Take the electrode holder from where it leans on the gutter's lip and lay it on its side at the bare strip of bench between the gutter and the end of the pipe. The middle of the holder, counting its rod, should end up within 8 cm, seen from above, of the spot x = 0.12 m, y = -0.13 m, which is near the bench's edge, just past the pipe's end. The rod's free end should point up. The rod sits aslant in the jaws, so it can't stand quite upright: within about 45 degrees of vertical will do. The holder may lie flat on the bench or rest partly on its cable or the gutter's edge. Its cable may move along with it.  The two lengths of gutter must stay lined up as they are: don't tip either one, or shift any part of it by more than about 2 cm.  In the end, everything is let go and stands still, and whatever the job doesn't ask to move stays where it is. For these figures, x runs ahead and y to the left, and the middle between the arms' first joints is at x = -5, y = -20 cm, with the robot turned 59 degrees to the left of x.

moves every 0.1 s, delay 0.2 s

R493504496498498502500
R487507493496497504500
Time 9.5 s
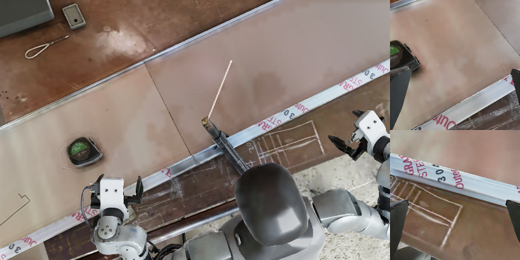C578 R591798320444561556572502569082e613793260 L457798286507559580600496494082e474799228

R468517484490492510487
R453524476485488514487
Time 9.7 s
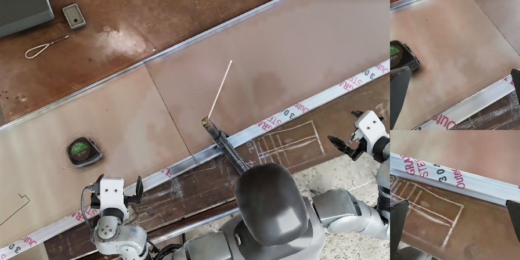C578 R589799319442561555572505570082e612793259 L457798286507559580600496494082e474799228

R444530471482485517486e491509495
R442531471481484517492e491508494
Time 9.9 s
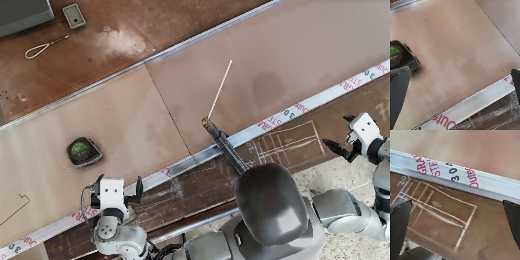C578 R582804316435560546567517572070e611795259 L457798286507559580600496494082e474799228

R440531471481483518500
R440531473481484518500
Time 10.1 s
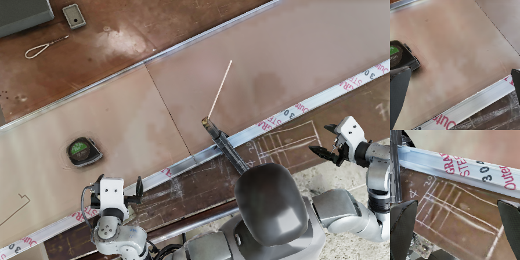C578 R575808312428558537561527575065e609797258 L457798286507559580600496494082e474799228

R446530478483485516500
R453529482485486514500
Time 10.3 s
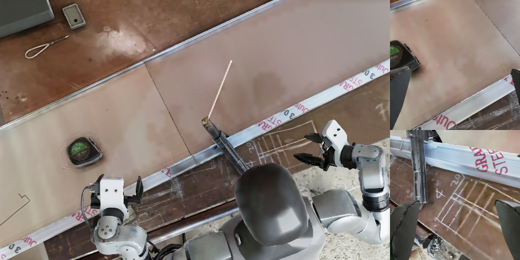C578 R565814308419554524550542575063e607799258 L457798286507559580600496494082e474799228

R467522489489490510500
R478516493493493507500
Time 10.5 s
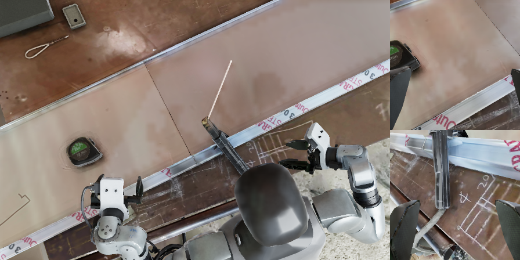C578 R556819304412547511539555574063e604802259 L457798286507559580600496494082e474799228

R488507496497496503500
R494503497
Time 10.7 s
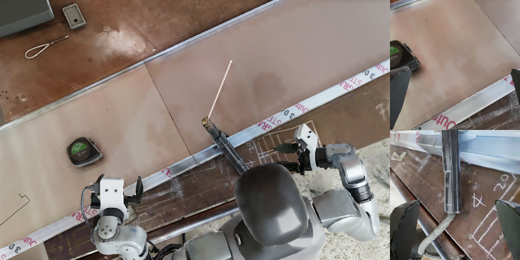C578 R550823302409542504532562572063e602803260 L457798286507559580600496494082e474799228

R497499498
R498499499
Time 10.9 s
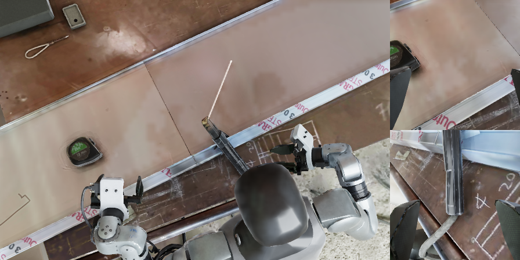C578 R549824302409541501530564571063e601804260 L457798286507559580600496494082e474799228

R498498499
R498498499
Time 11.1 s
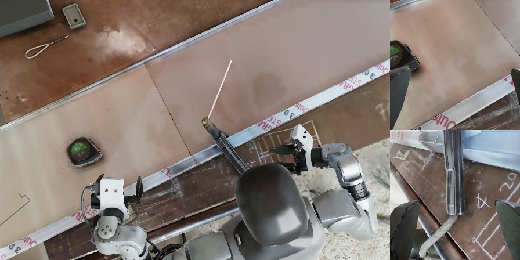C578 R548825302409541501530564571063e601804260 L457798286507559580600496494082e474799228

R497498499
R498498499
R498498499
R498498499
R498498499
R498498499
R498498499
R488503499501499501487
R479508499501499501487
R468514499501499501493
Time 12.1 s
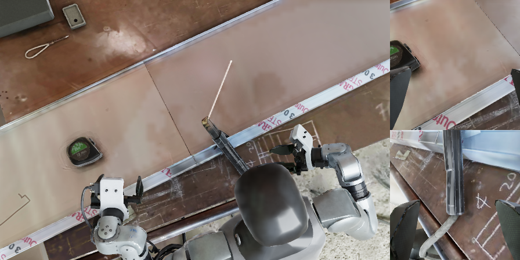C578 R548825302409541501530564571060e601804260 L457798286507559580600496494082e474799228

R463518498
R463518498
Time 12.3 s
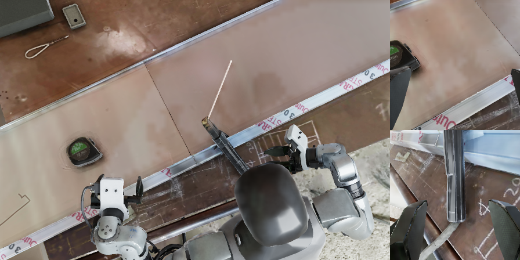C578 R543827302408540502529564571050e598806261 L457798286507559580600496494082e474799228

R465517497
R472512498
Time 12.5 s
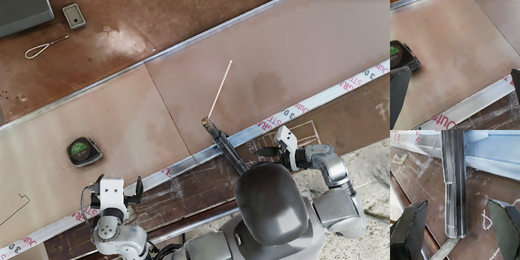C578 R536830302408540502529564571050e594808261 L457798286507559580600496494082e474799228

R477509498
R484505498
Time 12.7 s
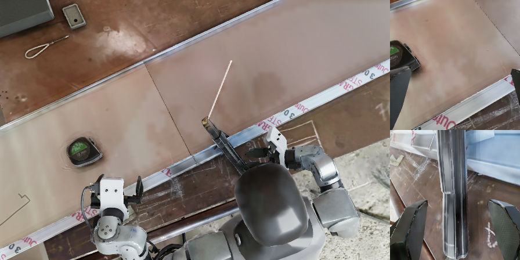C578 R532833302408540502529564571050e592809262 L457798286507559580600496494082e474799228

R488502498
R492500498501499501460
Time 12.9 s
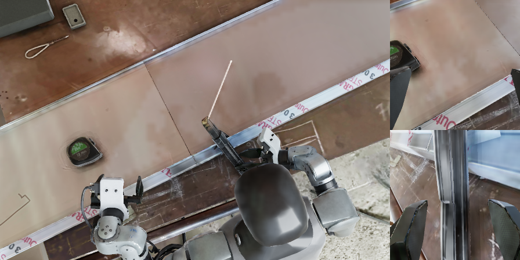C578 R529835302409541501530564571050e589810262 L457798286507559580600496494082e474799228

R494498498501499501460
R496497499501499501464
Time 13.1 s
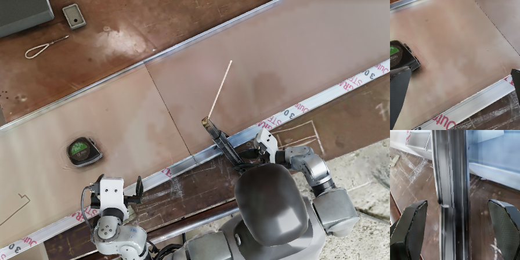C578 R528835301409541501529564571036e588810262 L457798286507559580600496494082e474799228

R498500501501500499474
R498500501501500499474
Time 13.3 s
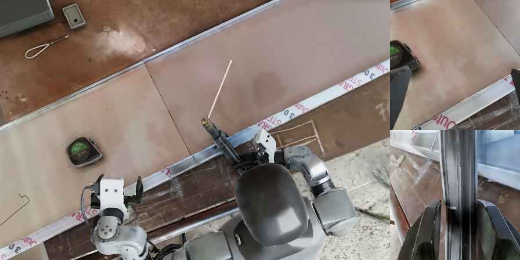C578 R527834301408539500527565571027e588810262 L457798286507559580600496494082e474799228

R498500501501500499474
R498500501
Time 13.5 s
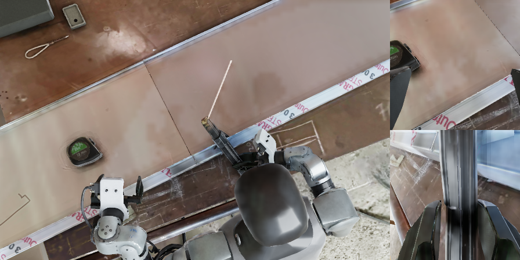C578 R527834301408539500527564571027e588810262 L457798286507559580600496494082e474799228

hold
hold
hold
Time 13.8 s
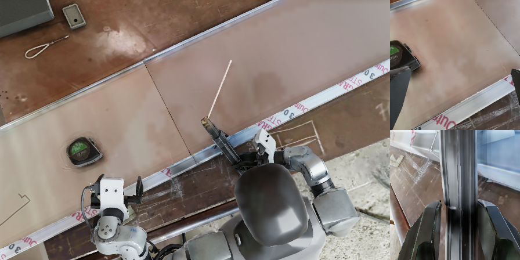C578 R527834301408540500528564572027e588810263 L457798286507559580600496494082e474799228

hold
hold
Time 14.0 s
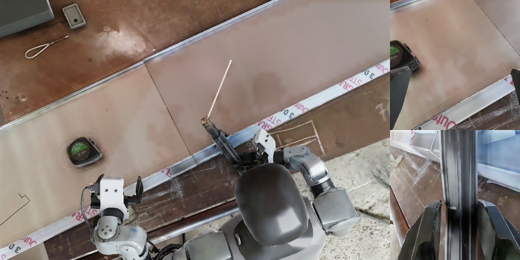C578 R527834301408540500528564572027e588810263 L457798286507559580600496494082e474799228

R499494503502500501490
R497488505504500502490
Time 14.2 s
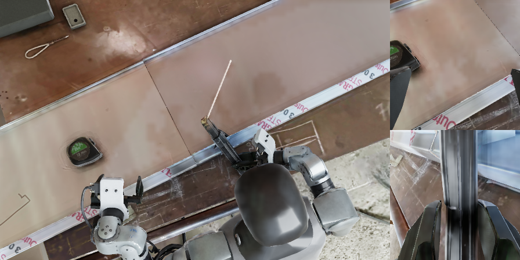C578 R527834301408540500528564572027e588810263 L457798286507559580600496494082e474799228

R496484509504498502490
R494481513504496503490
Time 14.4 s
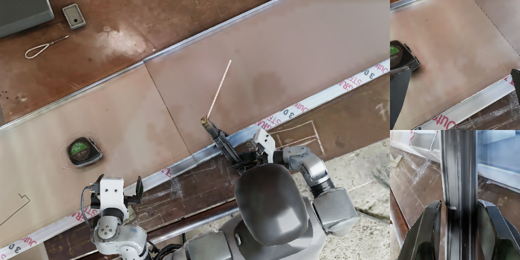C578 R526834301409541500529563572027e588810263 L457798286507559580600496494082e474799228

R491479513503492504490
R490480510501489505490
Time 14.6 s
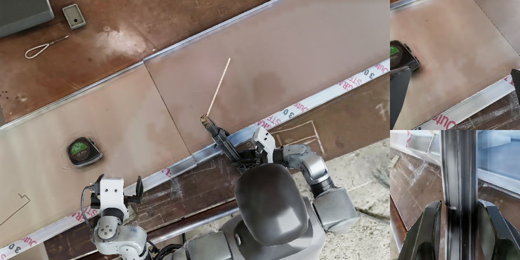C578 R526833303410543501530561573026e588811265 L457798286507559580600496494082e474799228

R490472511502487507490
R491467509502485507490
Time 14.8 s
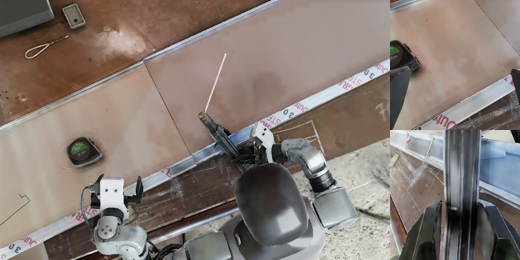C578 R525832305410544495526562574026e587810271 L457798286507559580600496494082e474799228

R494460503501483506490
R496455500501482506490
